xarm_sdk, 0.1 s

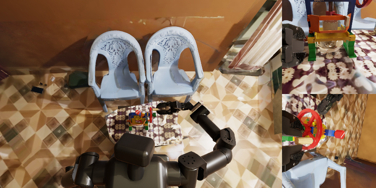R 435 -143 277, 5 88 -48, 98 4 18, 19. L 275 103 95, 83 -18 -52, -52 5 -85, 0. Camera 35 -27 1405, 43 2 -90, 2 -100 -1
right.set_servo_cartesian([434.5, -142.9, 277.4, 159.4, -59.3, 110.1])
right.set_gripper_position(194)
left.set_servo_cartesian([275.2, 102.7, 95.1, -121.4, -2.9, -100.4])
left.set_gripper_position(0)

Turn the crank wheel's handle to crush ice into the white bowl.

right.set_servo_cartesian([445.0, -142.6, 269.9, 159.2, -59.1, 110.1])
right.set_gripper_position(0)
left.set_servo_cartesian([275.4, 102.5, 95.2, -121.5, -2.9, -100.5])
